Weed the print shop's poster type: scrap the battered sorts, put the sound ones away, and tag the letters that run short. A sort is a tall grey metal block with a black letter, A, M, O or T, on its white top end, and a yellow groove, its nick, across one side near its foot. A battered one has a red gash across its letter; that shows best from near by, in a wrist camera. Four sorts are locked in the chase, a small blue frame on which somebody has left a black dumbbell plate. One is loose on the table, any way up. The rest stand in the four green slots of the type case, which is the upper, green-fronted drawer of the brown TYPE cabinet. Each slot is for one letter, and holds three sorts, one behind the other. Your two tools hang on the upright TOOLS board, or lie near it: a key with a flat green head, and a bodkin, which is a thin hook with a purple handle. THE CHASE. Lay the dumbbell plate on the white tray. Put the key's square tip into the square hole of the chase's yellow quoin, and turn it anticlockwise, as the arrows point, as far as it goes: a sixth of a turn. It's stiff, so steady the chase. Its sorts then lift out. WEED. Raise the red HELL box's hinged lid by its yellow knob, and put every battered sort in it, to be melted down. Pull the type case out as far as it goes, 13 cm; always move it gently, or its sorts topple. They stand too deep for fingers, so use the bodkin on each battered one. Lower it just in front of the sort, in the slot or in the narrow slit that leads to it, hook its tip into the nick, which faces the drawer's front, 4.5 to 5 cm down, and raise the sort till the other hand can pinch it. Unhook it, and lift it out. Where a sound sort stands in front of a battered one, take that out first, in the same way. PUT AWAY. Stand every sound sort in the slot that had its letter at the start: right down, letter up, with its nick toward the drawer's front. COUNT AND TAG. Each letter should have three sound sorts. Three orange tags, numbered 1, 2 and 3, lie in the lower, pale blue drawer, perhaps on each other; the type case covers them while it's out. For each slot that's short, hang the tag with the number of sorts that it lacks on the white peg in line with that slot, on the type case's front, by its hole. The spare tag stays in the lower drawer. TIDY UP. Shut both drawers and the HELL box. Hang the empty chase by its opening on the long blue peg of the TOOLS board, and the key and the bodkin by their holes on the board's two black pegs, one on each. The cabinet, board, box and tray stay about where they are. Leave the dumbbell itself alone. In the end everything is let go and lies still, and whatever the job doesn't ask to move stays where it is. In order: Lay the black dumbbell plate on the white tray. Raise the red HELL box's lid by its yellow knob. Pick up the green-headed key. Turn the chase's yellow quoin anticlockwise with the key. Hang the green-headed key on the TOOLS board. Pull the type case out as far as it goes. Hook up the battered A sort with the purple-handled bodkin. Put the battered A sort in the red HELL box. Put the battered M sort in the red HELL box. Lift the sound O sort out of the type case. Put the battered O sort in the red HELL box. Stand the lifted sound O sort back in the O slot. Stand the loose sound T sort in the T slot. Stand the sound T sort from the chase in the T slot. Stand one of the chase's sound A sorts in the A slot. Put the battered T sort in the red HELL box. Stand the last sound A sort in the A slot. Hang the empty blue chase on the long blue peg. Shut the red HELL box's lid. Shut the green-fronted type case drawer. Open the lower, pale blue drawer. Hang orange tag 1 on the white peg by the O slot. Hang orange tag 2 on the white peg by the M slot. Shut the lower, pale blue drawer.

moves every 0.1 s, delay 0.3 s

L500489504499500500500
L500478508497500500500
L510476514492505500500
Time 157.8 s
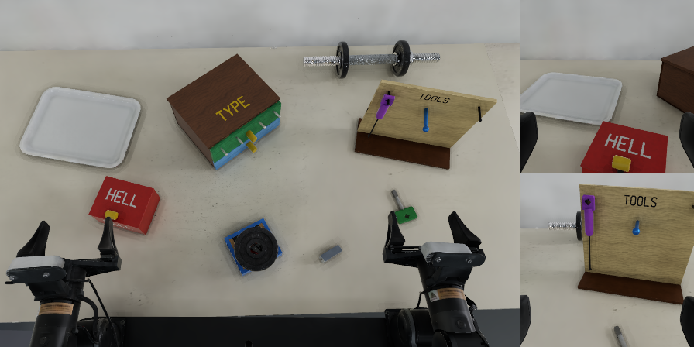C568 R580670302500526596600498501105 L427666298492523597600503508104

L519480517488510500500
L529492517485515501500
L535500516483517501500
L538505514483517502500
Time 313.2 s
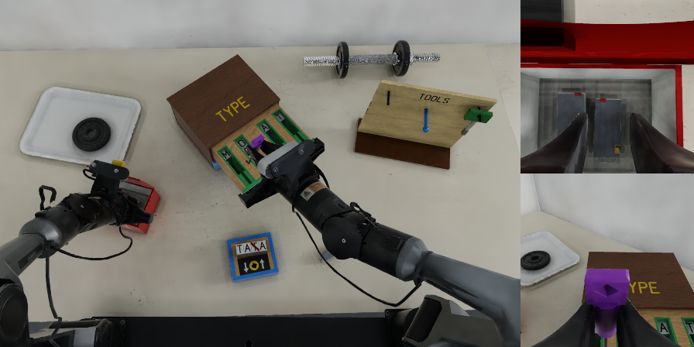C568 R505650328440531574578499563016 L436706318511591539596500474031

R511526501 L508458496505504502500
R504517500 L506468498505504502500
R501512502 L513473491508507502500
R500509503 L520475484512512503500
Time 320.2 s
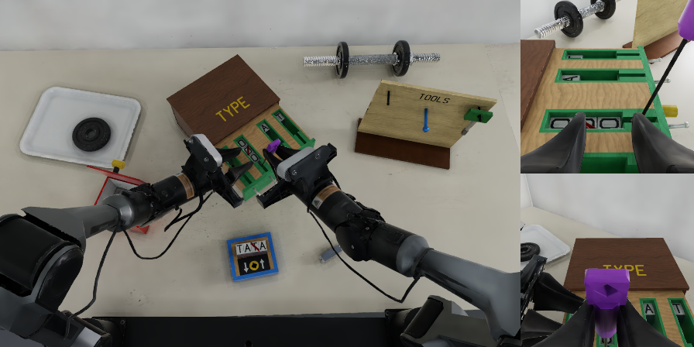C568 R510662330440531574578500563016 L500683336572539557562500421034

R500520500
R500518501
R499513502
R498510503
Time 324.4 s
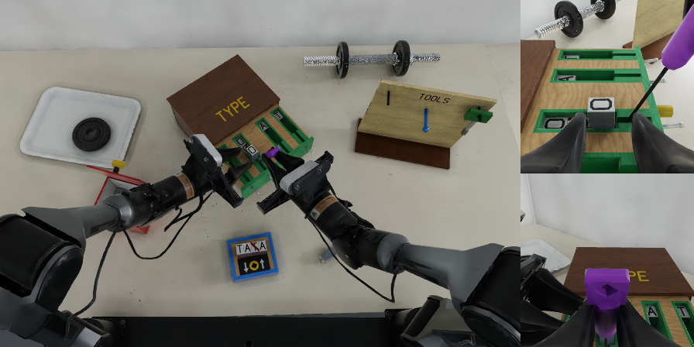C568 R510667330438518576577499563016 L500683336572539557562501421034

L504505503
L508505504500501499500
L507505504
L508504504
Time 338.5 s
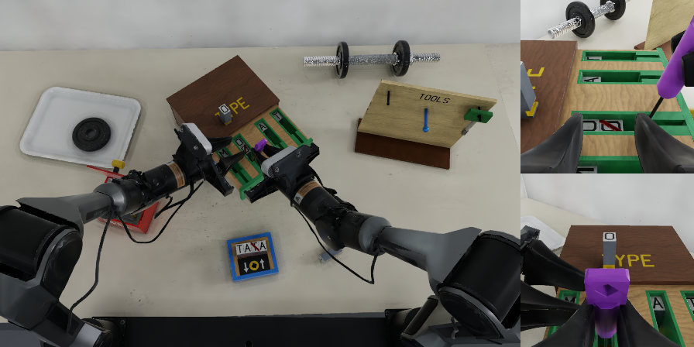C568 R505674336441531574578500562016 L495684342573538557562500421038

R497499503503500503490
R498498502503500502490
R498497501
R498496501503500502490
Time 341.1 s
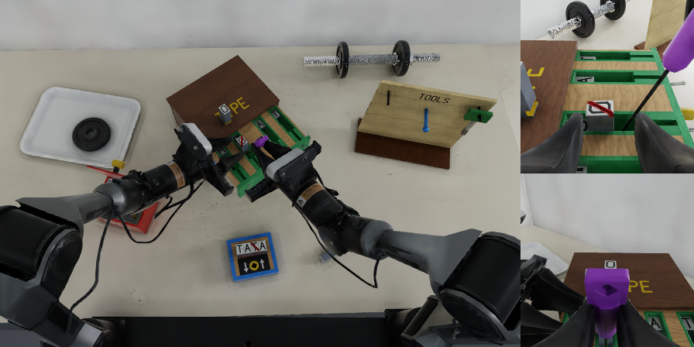C568 R504667336438518577578499563016 L495684342573538557562500421038

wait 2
L498501505
L495503509
L496502509
L497500506
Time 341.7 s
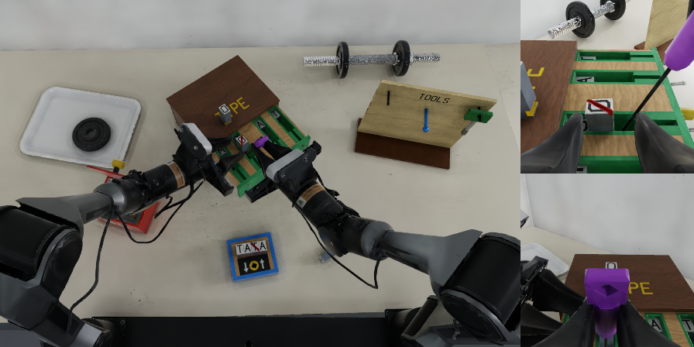C568 R504667336438518577578499563016 L495684342573538557562500421038

L503500504501501500500
L507501504
L506501504
L506500504
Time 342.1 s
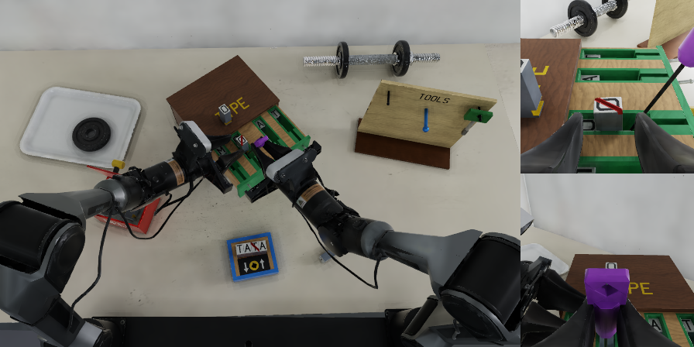C568 R504667336438517577578499563016 L495685344573538557562500421038

L506500505
L506500507
L507500507
L507501507
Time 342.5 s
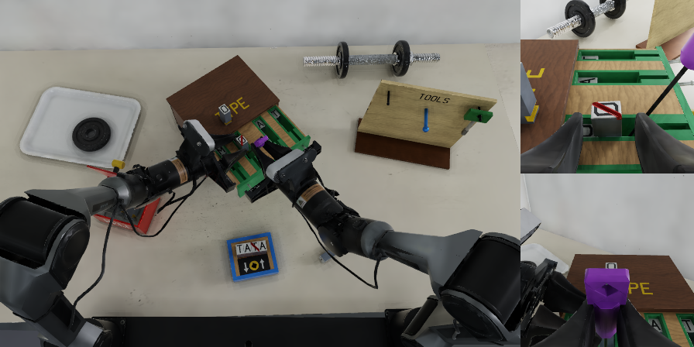C568 R504667336438517577578499563016 L497685345573538556561500421038

L505501505
L501502504
L499502502
L499501502
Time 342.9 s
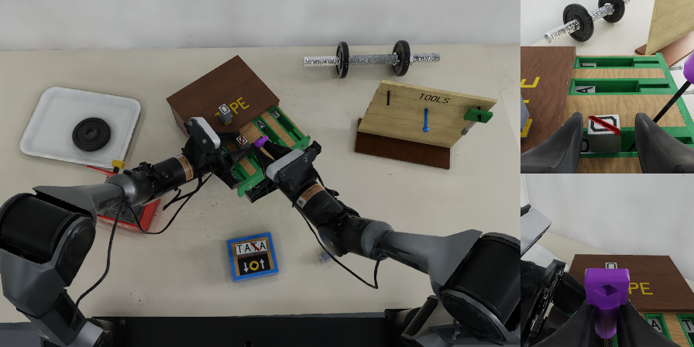C568 R504667336438517577578499563016 L499685347574537556561500421038

L499501502
L499501502500499501474
L499501502500500501474
L500501501500500501487
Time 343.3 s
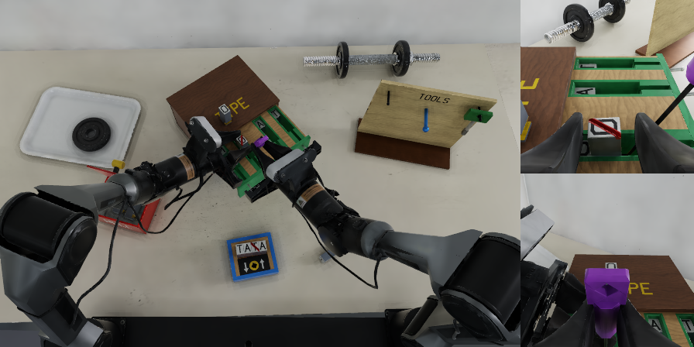C568 R504667336438517577578499563016 L499685347573538557561501421031

L500501500500500501491
L499501500500500501491
L499501500500500500491
hold
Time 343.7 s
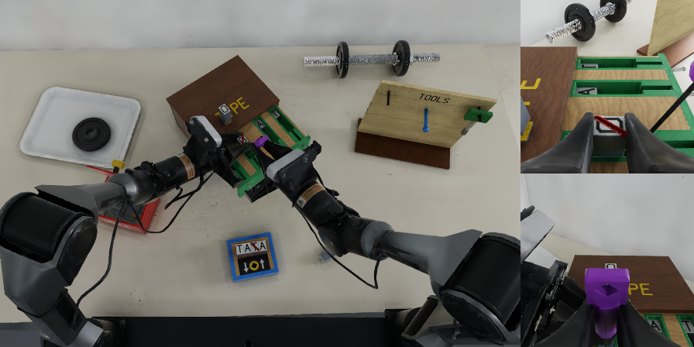C568 R504667336438517577578499563016 L499685347573538557561501421022

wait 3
R501502498
R502504496
R503506494
R505508493
R504507495 L500494500
R503507496 L500488500
R502500498497501498490 L500482500
R503493500496501498490 L501475499
R502488501494500496490 L501473499
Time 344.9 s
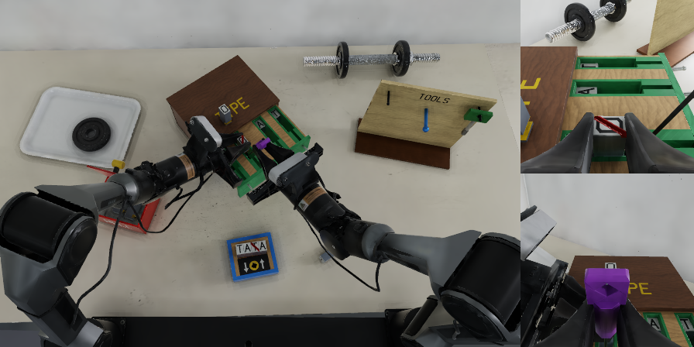C568 R505667335438516577578499563016 L499686347573538557561501421022

R500486501494500495490 L501474499
R500491501494500494490 L501481500
R501497501495500495490 L501486500
R501501500495500496490 L501489500
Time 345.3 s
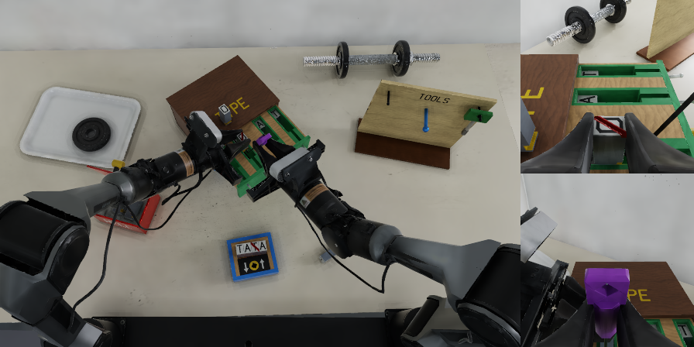C568 R505660335438517577578500563016 L499681347573539556561501421022

R501504500496500496490 L501489499
R502506500497500497490 L501488500
R502507500498500497490 L501490500
R501507500498500497490 L501494500
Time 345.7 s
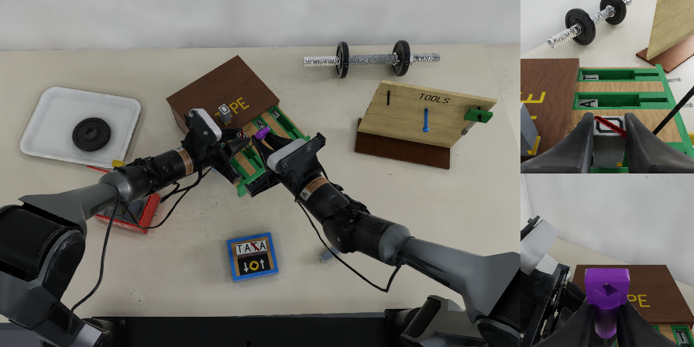C568 R505657335439521577578500562016 L499679347573539556561501421022

R501507500498500497490 L500497500
R501507500498500498490
R501506500
R501504500
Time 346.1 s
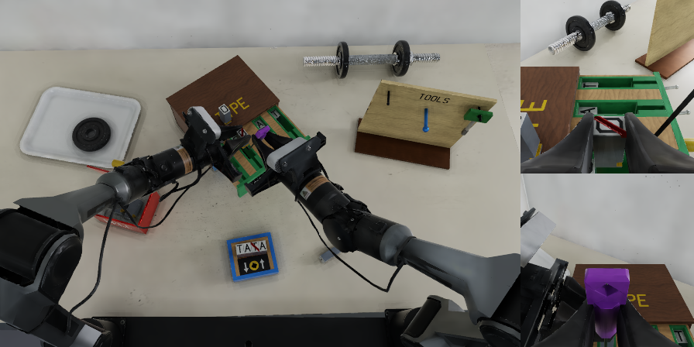C568 R505657335439522577578499562016 L499677347573538557561501421022

R501504500
R501503500
R500503500
R500502500
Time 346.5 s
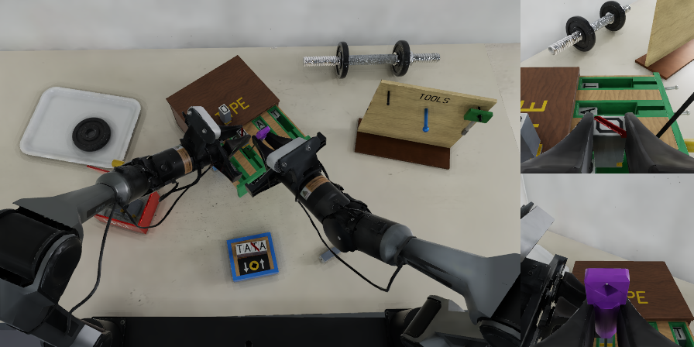C568 R505658335440523576578499562016 L499677347573538557561501421022

R500502500
R500502500
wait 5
R510498501499504498490 L493493492499500500490
R519495502499508496490 L486486485498500500490
R531491505499512495490 L480481476
R538487506499514495490 L477482472498499502490
R541486507498515495490 L476484470498498503490
R543487507496515497490 L475488473500496505490
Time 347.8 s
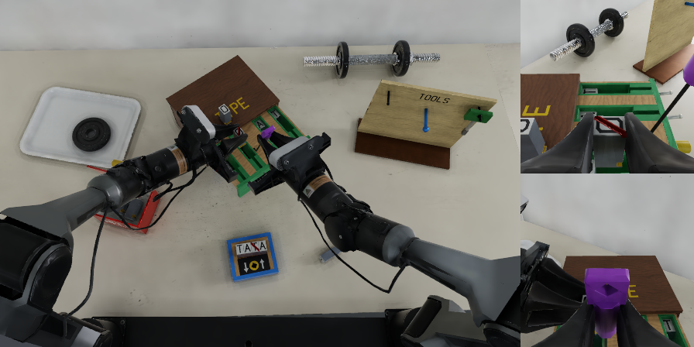C568 R512657337448526581584497555016 L496670342574536557560501420022

R543487508495514499490 L474491476501493507490
R541485508495513501490 L474494479502492508490
R540489508495513501490 L473499484503490509490
R540495509495513501490 L473503488504488510490
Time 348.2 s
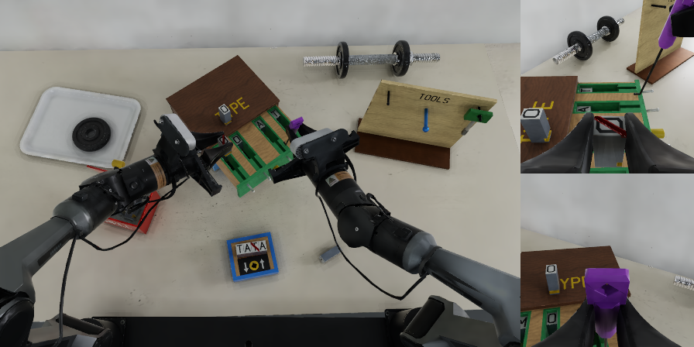C568 R525655340463532587591496541016 L489663334572537559562504422022

R539498509495513502490 L474505490505487511490
R537505509495513502490 L473506492503487512490
R535509509495513501490 L471506492501487512490
R533513510495513501490 L471507492500487512490
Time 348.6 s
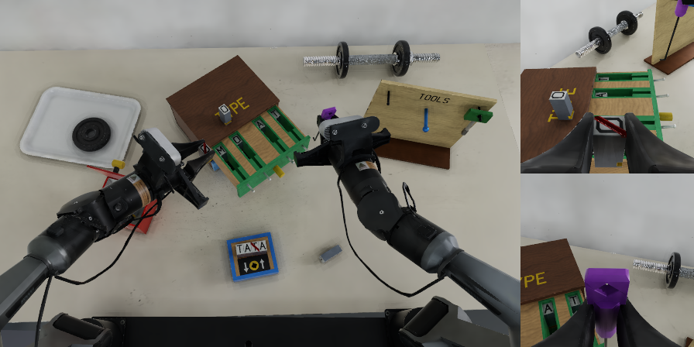C568 R539655343478538590597498525016 L481660329561538569570515430022

R533520511495512500490 L475508492498490510490
R533525512496513500490 L479509493497492509490
R532527511496513500490 L482509493496493507490
R532528510496513499490 L487509494496495506490
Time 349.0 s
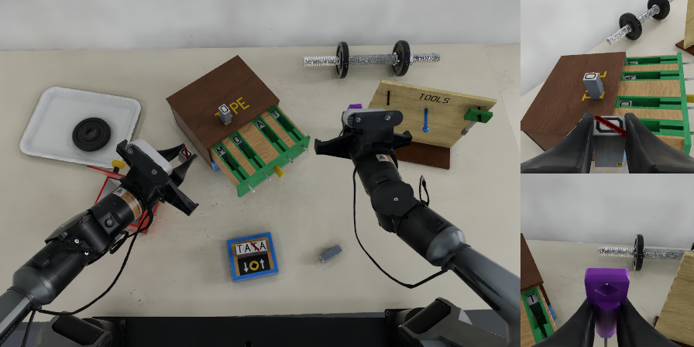C568 R551659347491544589600501510016 L472659327546542578576526441022

R532528510496512498490 L490509495497497504490
R530525509497511498490 L493509496497498503490
R528523509498510499490 L494508496497498503490
R527522509498510499490 L493508497497497503490
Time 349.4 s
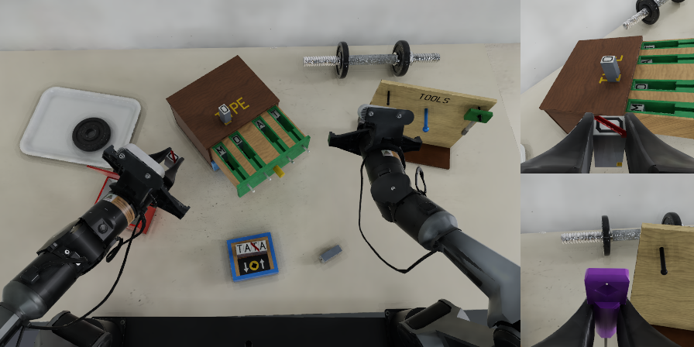C568 R562670352506550587600501492016 L468659325540545580578529445022

R520515512499507499490 L493508496497497504490
R513507515500503499490 L493507496497497504490
R506499512 L485506493496494506490
R501494509 L477505491495492508490
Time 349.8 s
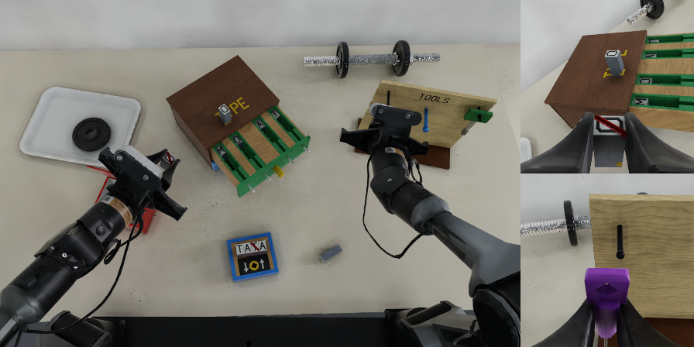C568 R570678354515553583598500482016 L466659325537547580579530446022

R498495505 L466504489490488510490
R497496504 L459504488486486511490
R497497503 L469505490488490508490
R497497503 L470506488485490506490
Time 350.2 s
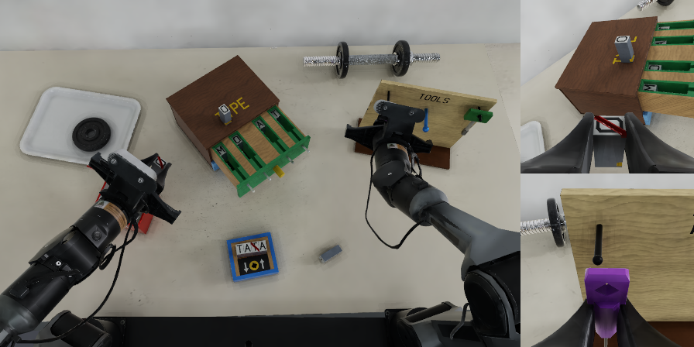C568 R572678356516552584598500481016 L460660322527552581581533451022

R498497502 L468505488482489505490
R498498502 L465504487478488503490
L466504485476488501490
L470507485476489497490
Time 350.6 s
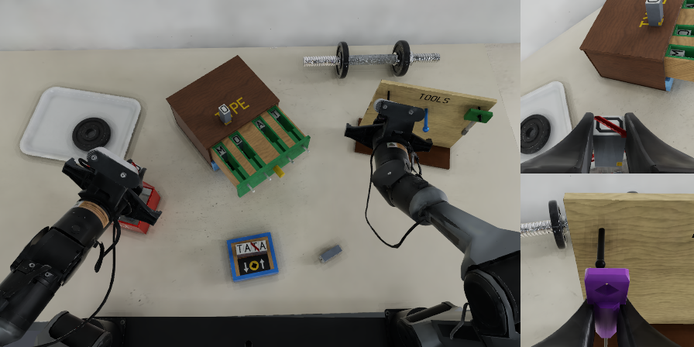C568 R571678357516552584598500482016 L447659319511566574586531459022

L473509486476490493490
L476518489476491490490
L478525491477492488490
L485535497482495489490
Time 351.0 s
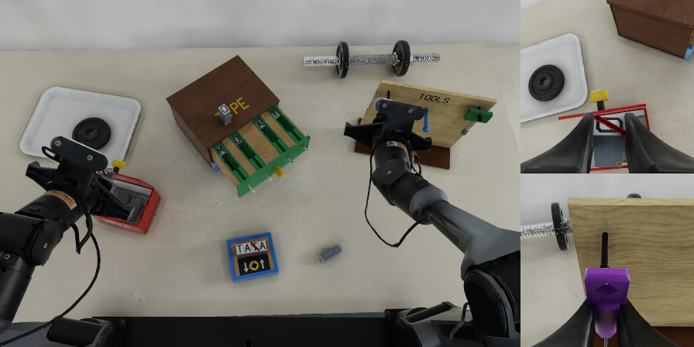C568 R571677357515551584598500482015 L435658314504581559593519468022

L492542502487497491490
L496546506490499492490
L500548509493500495490
L502548511496501497490
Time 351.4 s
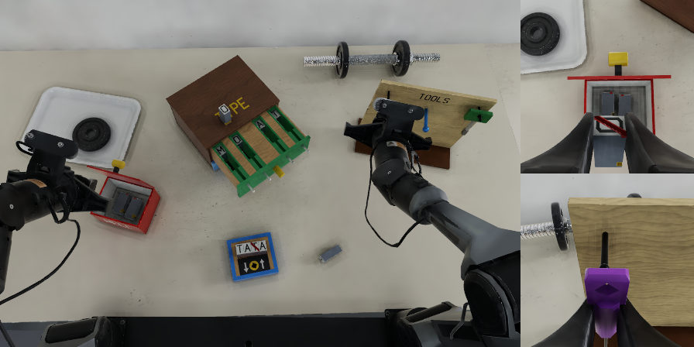C568 R571677357515552584598500482015 L428668314509589545596504474022

L504548511497501498490
L506535507498502499490
L506535505497502499490
L506536504497502499490
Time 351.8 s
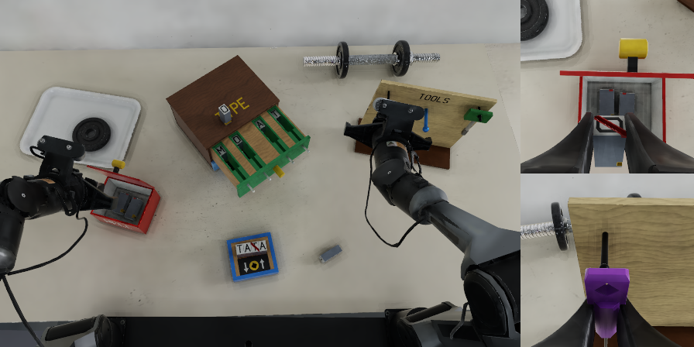C568 R571677357515552584598500482015 L427682318510590543597501475022

L505538503496502500490
L505531500497502500490
L505527498497502499490
L505524496497501499490
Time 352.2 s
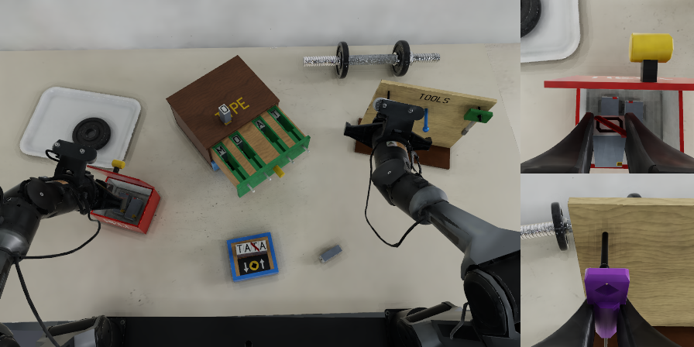C568 R571677357515552584598500482015 L427690320510590542597502474022

L505523495497501498490
L505521495497501498490
L506519495497502499490
L505514494497501499490
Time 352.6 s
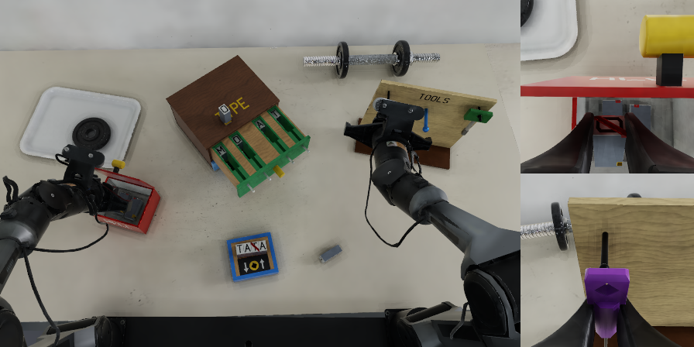C568 R571677357515552584598500482015 L427696321509590543597502474022

L505514494496501499490
L505515493496501498490
L506517493496501498490
L506516493496502498490
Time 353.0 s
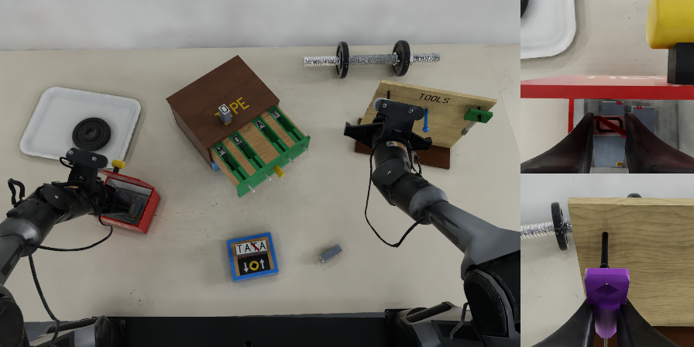C568 R571677357515552584598500482015 L427699322509590543597503474022

L505513493496501498490
L505510493496501498490
L505509493496501498490
L505509493497501499490
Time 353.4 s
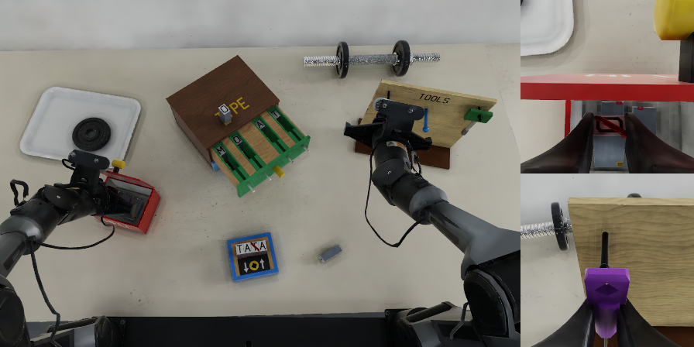C568 R571677357515552584598500482015 L427701322510590543596502474022

L505509493496501499490
L504507494497501499490
L503504496
L502502497
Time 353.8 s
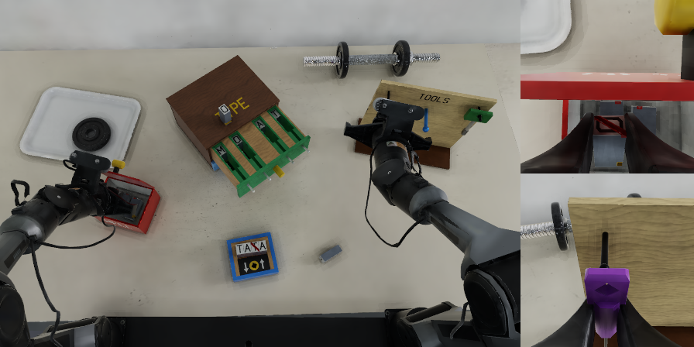C568 R571677357515552584598500482016 L428702321510590541596501474022

L502501498
L502501499
L501501499
hold
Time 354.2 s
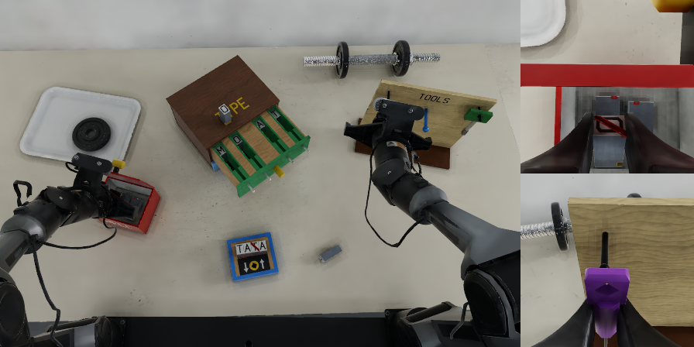C568 R571677357515552584598500482016 L429703320511591540596501473022

hold
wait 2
R499500501 L500500500500500500514
R498501502 L500500500500500500509
R500500504500501499490
